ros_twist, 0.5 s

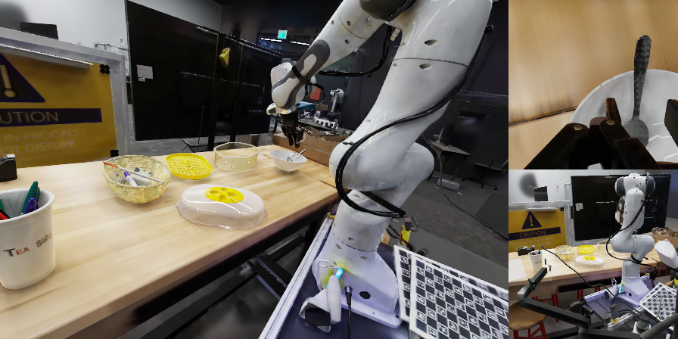R 328 -415 123, -25 -38 -89, -85 52 1, 41. Camera 47 514 334, 42 -83 -36, -85 -50 16

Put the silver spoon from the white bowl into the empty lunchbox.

twist: {linear: {x: -0.019, y: -0.027, z: -0.004}, angular: {x: 0.00, y: 0.02, z: -0.01}}
gripper: {position: 0.042}
